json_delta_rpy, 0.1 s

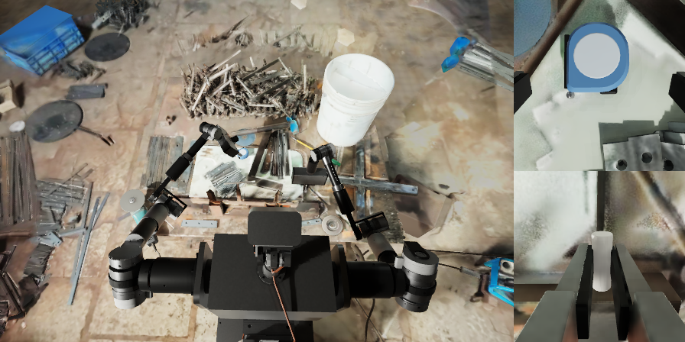R 504 -185 78, 0 0 -100, -2 -100 0, 8. L 714 162 104, 24 -40 -88, -87 -50 -1, 75. Camera -158 24 1364, 51 2 -86, 2 -100 -1

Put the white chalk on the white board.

{"right": {"position": {"x": 3.0, "y": 12.7, "z": -6.2}, "rotation": {"roll": -0.1, "pitch": 0.1, "yaw": 0.5}, "grip": 0.00}, "left": {"grip": 0.90}}
